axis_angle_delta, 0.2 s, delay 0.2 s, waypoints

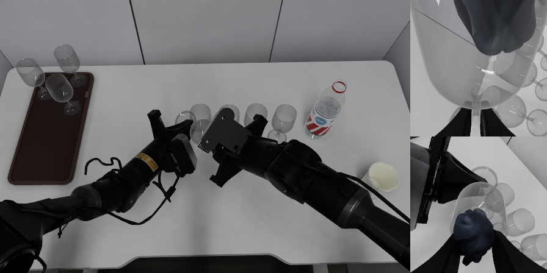R 306 -25 258, 55 43 -72, 77 -59 24, 27. L 381 41 190, 78 -56 -26, -50 -32 -81, 7. Camera -4 1 866, 47 0 -88, 0 -100 0

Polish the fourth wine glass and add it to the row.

right position: -0.3 -0.2 0.0; rotation: 0.55 0.44 -0.71 52.7; gripper: 0.0
left position: 0.1 0.2 0.0; rotation: 0.42 -0.65 0.63 0.4; gripper: 0.0
